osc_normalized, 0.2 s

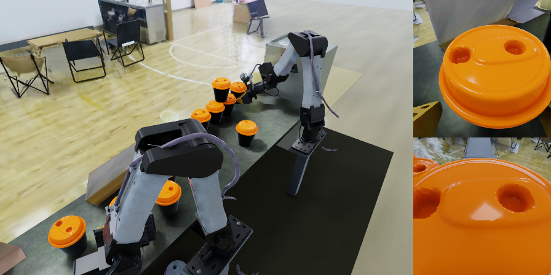R 408 -378 57, 72 56 -42, 62 -78 3, 71. L 235 438 51, 79 -43 -44, -49 -87 -3, 93. Camera -196 606 663, 51 -61 -61, -77 -64 0

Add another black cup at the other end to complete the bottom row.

[0.005, 0.002, -0.017, -0.003, -0.005, -0.002, -0.46, 0.037, -0.016, -0.032, -0.002, -0.001, -0.020, -1.00]
